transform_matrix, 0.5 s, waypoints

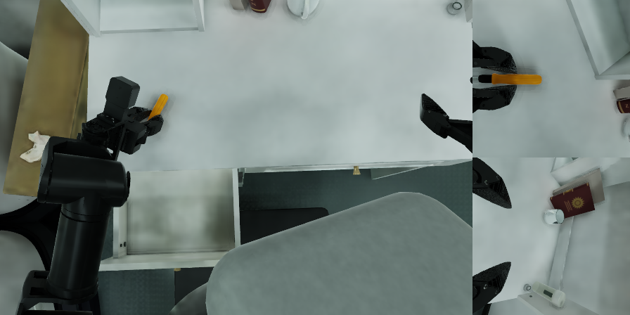R 387 -336 236, 81 21 -55, 28 -96 4, 92. L 410 250 30, 49 -27 -83, -50 -87 -1, 20. Camera 167 58 866, 16 -1 -99, -4 -100 0
right matrix: 0.518 0.281 0.808 0.387 0.185 -0.959 0.215 -0.336 0.835 0.038 -0.549 0.236; gripper: 0.092
left matrix: 0.716 -0.497 0.490 0.410 -0.417 -0.868 -0.270 0.250 0.559 -0.011 -0.829 0.030; gripper: 0.020

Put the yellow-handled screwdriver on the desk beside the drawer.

left matrix: 0.715 -0.498 0.490 0.409 -0.416 -0.867 -0.273 0.249 0.561 -0.008 -0.828 0.021; gripper: 0.000
